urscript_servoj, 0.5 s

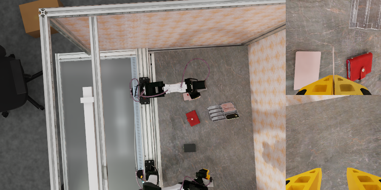R joints -7 78 46 -7 -21 1, 388 -292 162, 76 27 -59, 15 -96 -24, 31. L joints 6 90 59 -35 26 -23, 353 246 107, 37 -41 -83, 23 -83 51, 0. Camera -54 286 2000, 2 -1 -100, 100 -7 2
servoj([-0.1246, 1.3668, 0.8055, -0.1157, -0.3678, 0.0257]) # right
rq_move(170) # right
servoj([0.1047, 1.5745, 1.0265, -0.6101, 0.4477, -0.3935]) # left
rq_move(254) # left

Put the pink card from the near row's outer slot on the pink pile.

rq_move(168) # right
servoj([0.2921, 1.6133, 0.6850, -0.2237, 0.8186, -0.2553]) # left
rq_move(255) # left
